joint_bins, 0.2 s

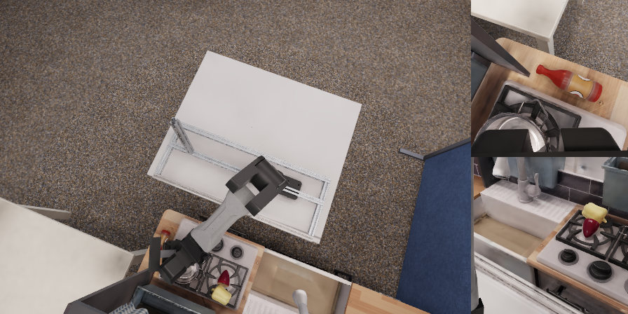R joints -27 105 64 -22 16 37, 338 -193 50, 26 -44 -86, -91 -40 -7, 4. Camera 216 -60 1036, -24 -9 -97, -36 93 0

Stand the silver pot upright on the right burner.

128 130 127 131 128 127 0
